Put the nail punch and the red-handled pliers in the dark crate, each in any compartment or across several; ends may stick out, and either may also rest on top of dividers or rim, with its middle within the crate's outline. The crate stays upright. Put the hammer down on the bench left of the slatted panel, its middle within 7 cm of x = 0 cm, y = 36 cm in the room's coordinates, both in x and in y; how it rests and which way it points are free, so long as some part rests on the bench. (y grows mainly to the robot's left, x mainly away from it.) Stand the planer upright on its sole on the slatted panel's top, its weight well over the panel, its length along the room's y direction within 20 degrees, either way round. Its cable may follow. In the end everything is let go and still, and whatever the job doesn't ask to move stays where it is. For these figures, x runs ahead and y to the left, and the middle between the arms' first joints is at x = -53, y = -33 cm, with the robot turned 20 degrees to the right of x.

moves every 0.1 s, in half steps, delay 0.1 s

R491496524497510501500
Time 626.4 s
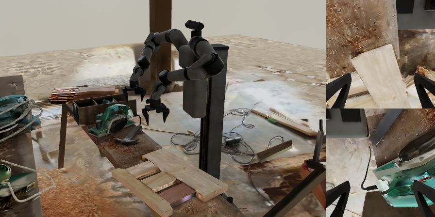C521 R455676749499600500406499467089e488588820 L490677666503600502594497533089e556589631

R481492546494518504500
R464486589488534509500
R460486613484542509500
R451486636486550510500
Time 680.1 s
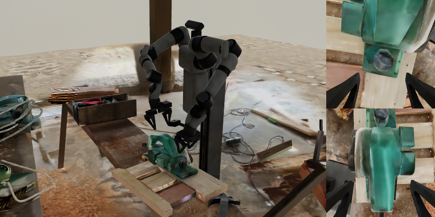C521 R499668631527588462419500441081e479596730 L523681596481597517568500573065e577574637

hold
hold
hold
hold
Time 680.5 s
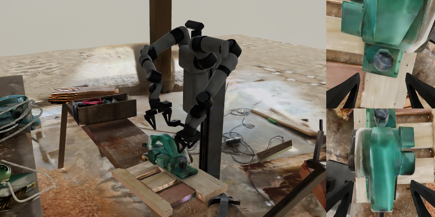C521 R499668631527588462419500441081e479596730 L523681596481597517568500573065e577574637

done
